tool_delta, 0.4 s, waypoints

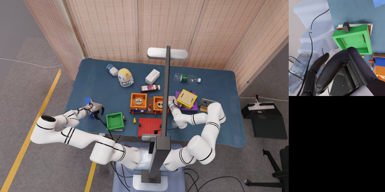R 159 1212 596, -50 86 -4, -7 1 100, 13, tips -15 96 116, -32 108 144, -32 73 91, -46 74 76, -62 80 65. L -294 1147 484, 45 81 -37, 27 28 92, 33, tips 18 89 120, 41 118 147, 35 74 84, 48 75 70, 64 78 60. Camera 1301, 1 87 49, 100 -1 0

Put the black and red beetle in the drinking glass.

R462415467501500499487t500500500m500500500 L500500500500500500507t500500500l500500500
